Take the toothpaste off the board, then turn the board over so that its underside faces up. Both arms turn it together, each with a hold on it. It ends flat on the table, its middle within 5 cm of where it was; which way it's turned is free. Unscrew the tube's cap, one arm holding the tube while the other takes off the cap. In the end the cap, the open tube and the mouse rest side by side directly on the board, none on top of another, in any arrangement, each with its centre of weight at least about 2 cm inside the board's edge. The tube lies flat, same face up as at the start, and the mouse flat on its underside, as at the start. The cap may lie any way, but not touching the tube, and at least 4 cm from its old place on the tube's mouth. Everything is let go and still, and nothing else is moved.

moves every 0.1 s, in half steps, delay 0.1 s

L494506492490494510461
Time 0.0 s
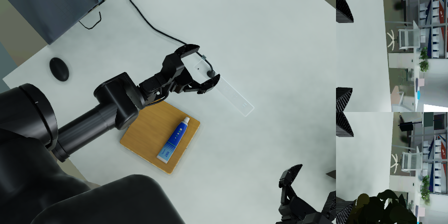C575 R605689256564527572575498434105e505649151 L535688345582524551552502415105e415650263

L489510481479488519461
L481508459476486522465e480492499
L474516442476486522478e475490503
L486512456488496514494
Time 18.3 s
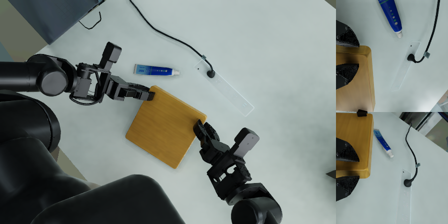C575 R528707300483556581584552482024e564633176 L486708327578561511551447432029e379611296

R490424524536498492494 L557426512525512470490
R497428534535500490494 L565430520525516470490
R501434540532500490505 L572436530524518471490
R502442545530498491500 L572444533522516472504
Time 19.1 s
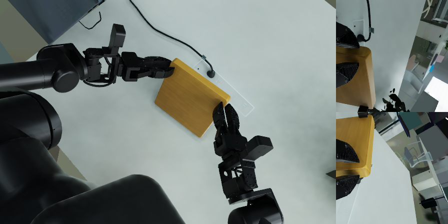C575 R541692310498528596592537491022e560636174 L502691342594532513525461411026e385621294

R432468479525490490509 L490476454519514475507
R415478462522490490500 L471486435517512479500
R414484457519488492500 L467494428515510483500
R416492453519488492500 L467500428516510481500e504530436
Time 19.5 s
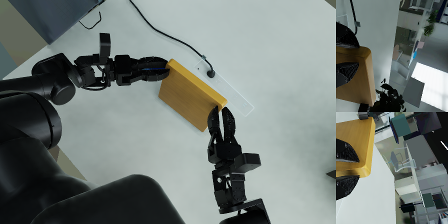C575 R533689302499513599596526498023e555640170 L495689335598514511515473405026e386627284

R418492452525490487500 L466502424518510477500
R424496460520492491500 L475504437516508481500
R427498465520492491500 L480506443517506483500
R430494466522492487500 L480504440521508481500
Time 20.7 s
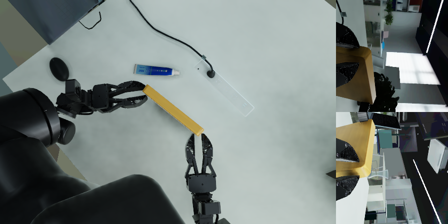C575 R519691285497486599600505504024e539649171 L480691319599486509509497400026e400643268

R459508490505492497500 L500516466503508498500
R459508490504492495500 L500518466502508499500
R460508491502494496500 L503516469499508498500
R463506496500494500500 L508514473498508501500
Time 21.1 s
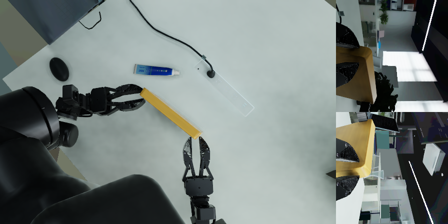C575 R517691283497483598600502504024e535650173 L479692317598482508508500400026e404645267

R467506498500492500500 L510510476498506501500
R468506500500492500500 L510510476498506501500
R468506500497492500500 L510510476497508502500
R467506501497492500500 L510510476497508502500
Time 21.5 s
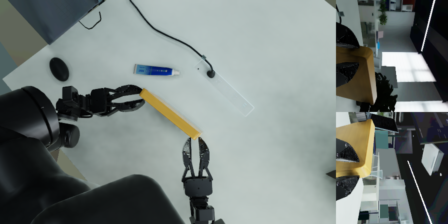C575 R517691283497482598600502504024e534651173 L479692317598482509509501400025e405646267

R466506500499492498500 L509510474497508502500
R466506500499492498500 L509510474497508502500
R467506498497492500500 L509510474498508501500
R467506498497492500500 L509510474498508501500
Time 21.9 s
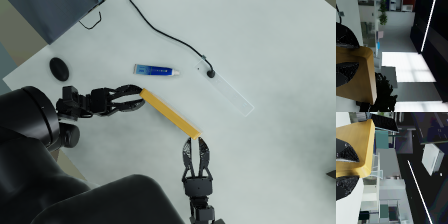C575 R517691283496483598600502504024e535650173 L479692317598482509509501400025e405646267

R467504498500492500500 L510510476497508502500
R467506498500492500500 L509510474497508502500
R468506500497494500500 L509508474497508502500
R467504501497494500500 L509508474498508504500
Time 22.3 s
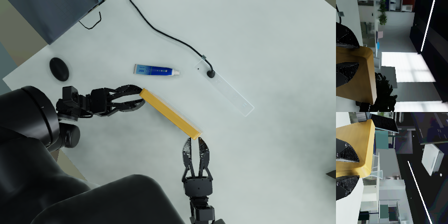C575 R517691283497483598600502504024e534650173 L479692317598482509510500400025e405646267

R467504498500492500500 L511510473498510504500
R467504498500492500500 L511510473498510501500
R467504498498492501500 L511508473498510501500
R468504500497492500500 L512508475497508502500
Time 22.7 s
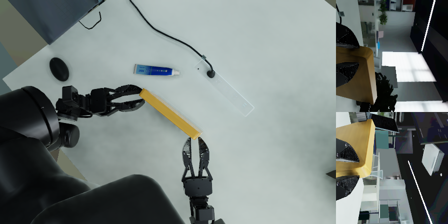C575 R517692283497483598600502504024e534650173 L479692317598482509509501400025e405646267

R467504498499492498500 L511508473497508502500
R467504498500492500500 L511508473498510501500
R467504498500494500500 L511508473498510501500
R468504500498494501500 L512508475498508501500
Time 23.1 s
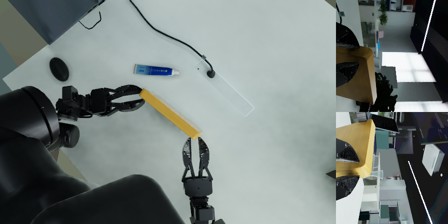C575 R517692283496482598600502504024e535650173 L478693317598482509509500400025e405646267

R468504500498492501500 L512508475498508501500
R468504500499492498500 L511508473498508501500
R467504498499492498500 L511508473497508502500
R467504498499492498500 L511508473497508502500
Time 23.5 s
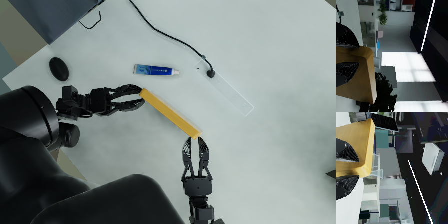C575 R517692283497483598600502504024e534650173 L479693317598482509509500400025e405646267

R467504498499492498500 L511508473498508501500
R467504498500492500500 L511508473500510503500
R468504500500492500500 L512508475498510501500
R468504500497492500500 L512508475498508501500
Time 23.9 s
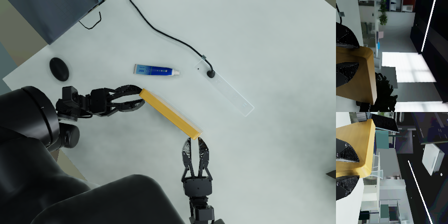C575 R517692283496483598600502504024e534650173 L478693317598482509509501400025e405646267

R468504500497494500500 L512508475497508502500
R467504498500492500500 L512508475497508502500
R467504498500492500500 L511508473498510501500
R468504500500492500500 L511508473498510501500
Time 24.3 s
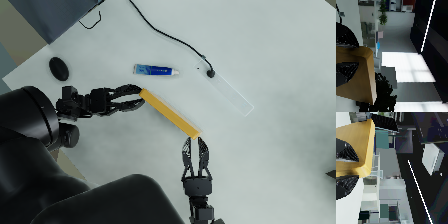C575 R517692283496482598600502504023e535650173 L479693317598482509509500400025e405646267

R468504500498494501500 L511508473500508503500
R468504500497494500500 L511508473500508503500
R467504498499492498500 L511508473497510502500
R467504498500492500500 L511508473497510502500
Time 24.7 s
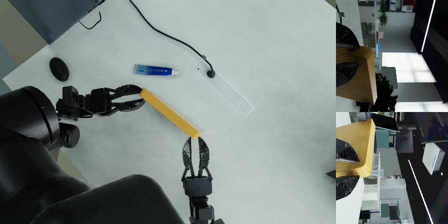C575 R517692283497483598600502504023e534650173 L479693317598482509509500400025e405646267

R467504498500492500500 L511508473498510501500
R468502500498492501500 L511508473498508501500
R468502500497492500500 L512508475498508501500
R467502498499492498500 L512508475498508501500
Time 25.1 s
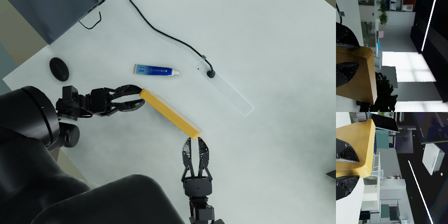C575 R517692283497483599600502504023e534650173 L479693317598482509509500400025e405646267

R467502498500492500500 L511508473498508501500
R468502500500492500500 L511506473497508502500
R460506491500494500514 L502510464497508502509
R452508480500494500500 L495512455498510501500
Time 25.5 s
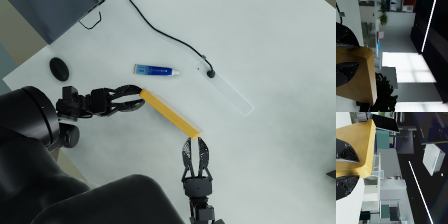C575 R516692283496483598600501504027e535650173 L478693316598483509509500400026e405646267

R475510486498490494534 L492510471503510505536
R508508497496486488526 L494504495508508511535
R516504513495480482525 L505500507514514520534
R513500522493474480514 L514498510517520525518
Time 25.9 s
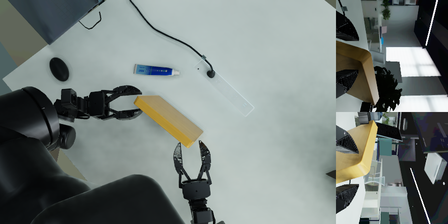C575 R514694282485486598599494514061e539649173 L478694313600490501502506400061e401643269

R502494520493472480500 L515496507520522525505
R499494513495472479500 L506496501521522527500
R496494508496472481494 L501496502521522527495
R499496508496474481494 L501494502522524524500
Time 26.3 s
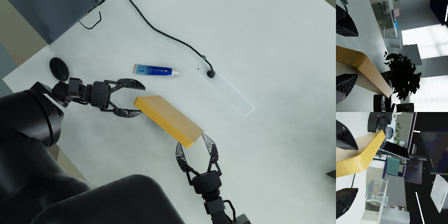C575 R514694285463494593592481535068e549644174 L480694314598511485483519403066e392635277

R499496508496474481492 L503494500522524521493
R500496507496472481495 L503496500523524523495
R499496506496472481492 L503496500525524522492
R499498506497474482494 L503494500524524520494
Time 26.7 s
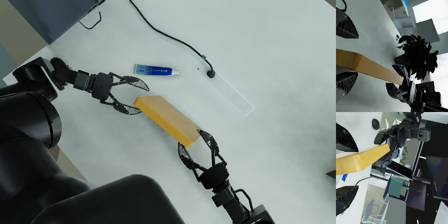C575 R512693286443505582577470556058e557639179 L481694313590532470460531414058e385626285

R497500502499474481481 L500496497525524519481
R494502499499474481483 L497498495527524518484
R488504489503476483460 L488502486525520512460
R482508481506480484464 L481504479525516507464
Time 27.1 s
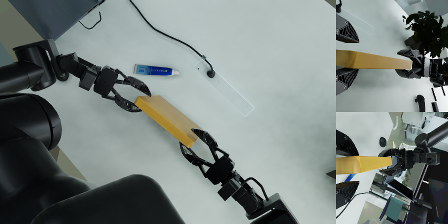C575 R510694285430512571562460568031e561636182 L480695311580548464443541428031e382622286

R471516469515492480475 L471512469527506496475
R464518462523500474482 L466516462530498484483
R465524461523504474483 L465524461530496479483
R468528468524504476483 L469526470531496478483
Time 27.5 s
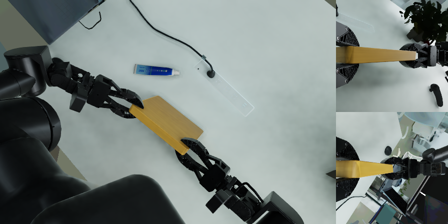C575 R504698278432515571552441562027e561636180 L474699304584547473447559439027e381624277

R474532477526506475490 L474532479531494478490
R477536482526506475490 L478536486531494478490
R483538485526506475490 L482538491531494478490
R483542490526508475490 L482542495533492477490e519518475
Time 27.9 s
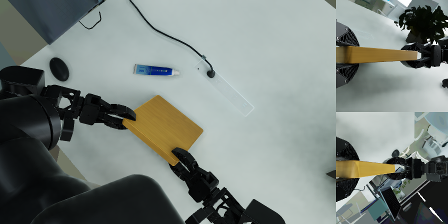C575 R499708273438513577538419545027e557639175 L468708298592537486461580455027e387632264

R485544493528508473490 L483546500533490477490e504502495
R484550491528506473490 L481552494536494475490
R485550489523502474490 L482552488537498476490
R488550489519500472490 L486552488536502482490
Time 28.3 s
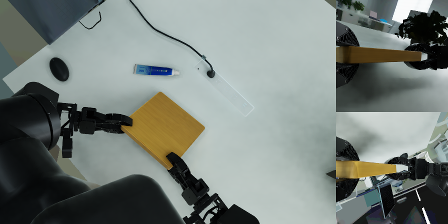C575 R495717271441510580523407528027e553642175 L465717297597525497475593472027e389634262

R491536494504496468514 L495536489534506500514
R491526497490492465514 L501522492533510516513
R492516496489492466513 L500514493535510515513
R491516497492492467507 L495520496535508515508e481480479
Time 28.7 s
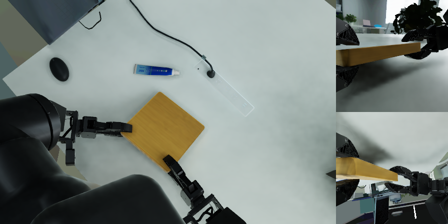C575 R494725270443528577497405532041e554641173 L465724295595531498469595498040e389634259

R493520493492492467500 L492526496535506515500e482480481
R496522491490494465500 L490526492535508515500
R502516486493496466500 L484522499533506516500
R503510481494496470500 L482518505531502513500
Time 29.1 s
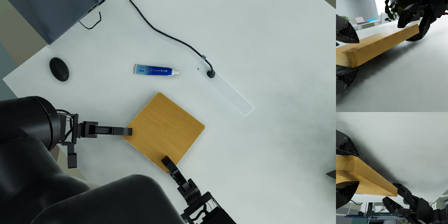C575 R495731268450548572470412538045e556639169 L463730295591542503458588523044e387631255

R510504479499496481500 L478506510522502504500
R512494479504498492500 L478498513510500498500e485490517
R520484479505500497500 L470490521506500498500e479484526
R520476479506500498500 L468484517504502499500
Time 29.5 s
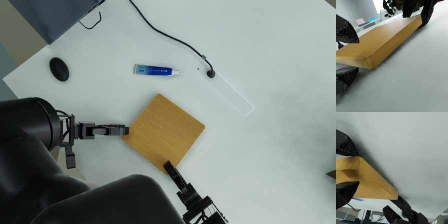C575 R498731264455553572461416538045e559636165 L459730298590542508458585532044e385629253

R515458483 L474464508
R505442487 L479448505
R505438487 L481442501
R507438485 L480440499e462446502
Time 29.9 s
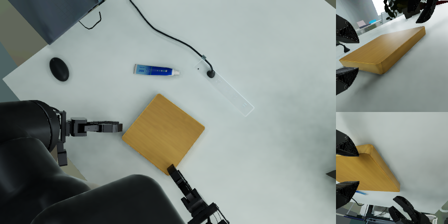C575 R501721261455551573461415536045e562632159 L455721299591541508458585533044e380623253

R503464491 L486464500e474464508
R498490494 L492490499
R497502495
R497502495
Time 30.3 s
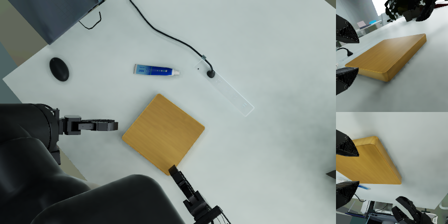C575 R501716260455551573461415535045e565628156 L453716299591542508458585533044e377618254

R497502495
R498502497
hold
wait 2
R503498500491506511500 L493500507495492511540
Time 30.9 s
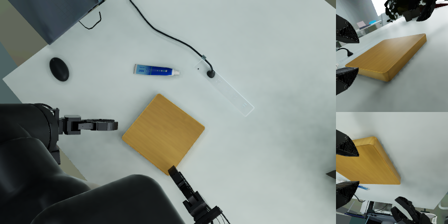C575 R501716259454552572463415537045e565628156 L453717300590543509456584532048e376616253

R507494503483512524500 L484502516489482522540
R520484515482516527500 L469498529487478526537
R529482521482516527500 L457498540487478526519
R532480522484514523500 L451498549488480525508
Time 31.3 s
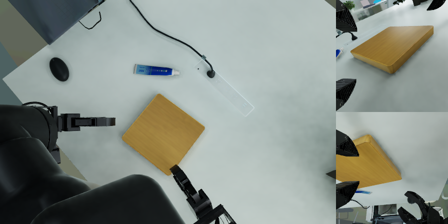C575 R503714261451552570484416551045e566627157 L447717305579559516439577518088e374612252

R533478523487514519500 L448498551490484521500e484474519
R528480519490512517500 L456498545493488517500e487478524
R529480521491510516500 L452500543493488517500
R532480522490510517500 L450500547493488517500
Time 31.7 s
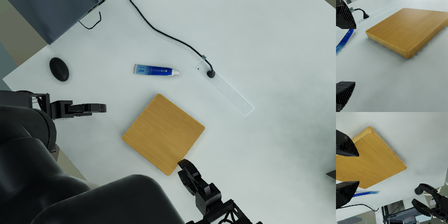C575 R508710264450552569501420560045e568625158 L438717314568571520427569505090e371608255

R534478525489510515500 L446500555494488519500
R524486517494506509500 L464500535495492511500
R524484517494506509500 L465502534495492511500
R528480519489510515500 L452504543491488516500
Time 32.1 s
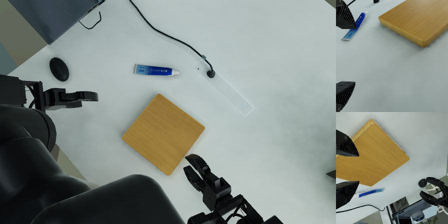C575 R512707267448551568512425566045e570624159 L429718322558578521420560496090e370606259

R537472525490510517500 L447500557494488516500
R527482518495506511500 L466500538497492509500
R528484519494508509500 L465502537495492511500
R529478521489510515500 L454504546493490515500
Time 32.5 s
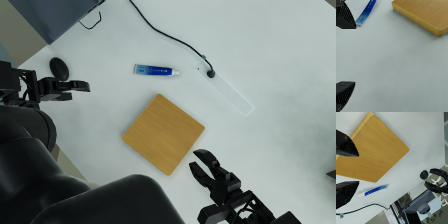C575 R517703270447551568524432570045e571622161 L420719330549585521416552487090e370606265

R535472526490510517500 L448500558494488516500
R526482521494506509500 L467500537495492511500
R524482520494506509500 L467502537495492511500e500494534
R525476522490510517500 L456504545493488515500
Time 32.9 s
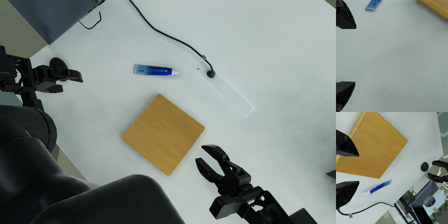C575 R523698274445550567537442573045e572621162 L410719341537591520412541477090e370605272

R534474528490512517500 L444506553493486517500
R523484518494506509500 L465502537495492511500
R523482518494508512500 L467502537495492513500
R528476522489510520500 L456508542491486518500
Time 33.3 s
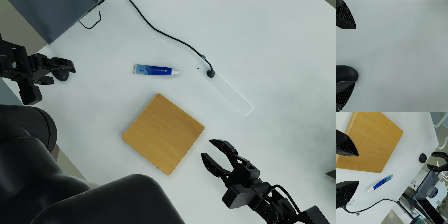C575 R528694278444548567548453574045e573620163 L401720349525595517410529468090e371605280

R532476524490510517500 L460506547493486517500
R529478524489510515500 L466508538493488517500
R523482518489510515500 L473508531493488517500
R521484517492508513500 L479508526495488513500
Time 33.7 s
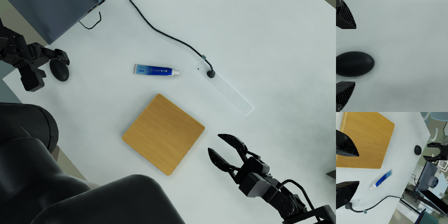C575 R533690281442547567558466574045e574619165 L394722356511599513410515458090e373606287

R517488515492506510500 L483506521495490511500
R511494512496504505500 L491504511496496505500
R510492510496506508500 L494504509497494507500
R511492509492508513500 L492508506495492511500
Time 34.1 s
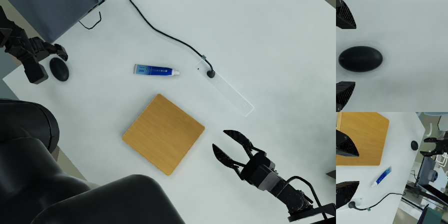C575 R535689283442546567562472573045e575619165 L391723358504599511412509454090e375607291

R512492511492508513500 L497508509494492512500
R512490511492508510500 L497508509494490512500
R508492509495506506500 L499506508497492509500
R507492507491508516500 L501502504
